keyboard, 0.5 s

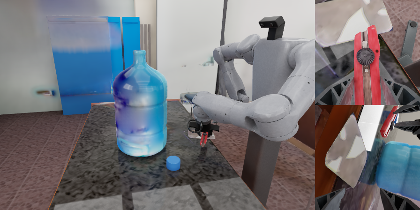R 337 504 1119, -80 35 -49, -21 -92 -32, 39. L 241 513 919, 17 87 46, 94 -1 -34, 31. Camera 571, 0 34 94, 100 0 0

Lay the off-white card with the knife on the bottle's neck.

R> d18 f49 w8 k12 e3 j5 x1 L> d4 f3 w44 q5 x31
